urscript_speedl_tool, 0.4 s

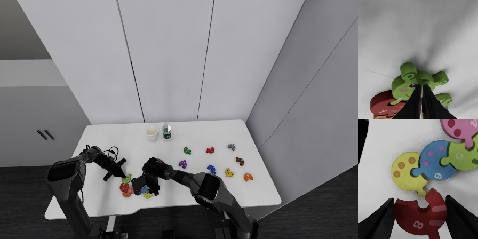R -136 823 301, -13 99 -2, -44 -4 90, 51. L -303 854 369, 52 84 -16, 66 -27 71, 0. Camera 880, 1 72 69, 100 -1 0

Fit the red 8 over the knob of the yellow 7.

speedl(in_tool([-0.008, -0.001, 0.015, 0.00, 0.00, 0.00]), a=5) # right
rq_move(152) # right
speedl(in_tool([0.000, 0.000, 0.000, 0.00, 0.00, 0.00]), a=5) # left
rq_move(255) # left
